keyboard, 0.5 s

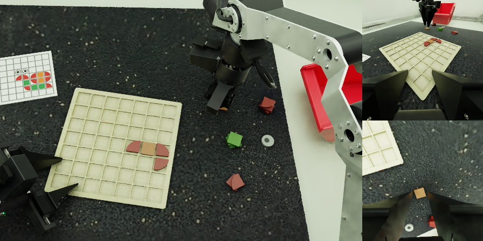R 146 662 386, 0 100 0, 44 0 90, 35. L -141 677 221, 64 58 51, 59 5 -81, 54. Camera 691, 9 89 44, 100 -10 0

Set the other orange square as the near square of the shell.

R> d2 f9 s1 q16 L> x1
